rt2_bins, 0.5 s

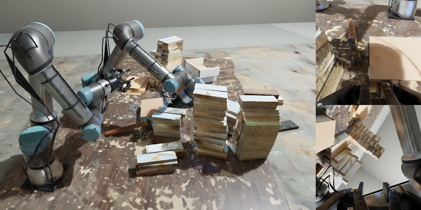R 308 131 335, 46 89 0, -52 27 81, 44. L 490 176 44, -65 -11 -75, -17 98 0, 19. Camera 613 -978 819, -12 85 -51, 99 14 0

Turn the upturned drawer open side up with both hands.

0 128 128 128 128 128 128 127 124 127 149 128 128 128 255
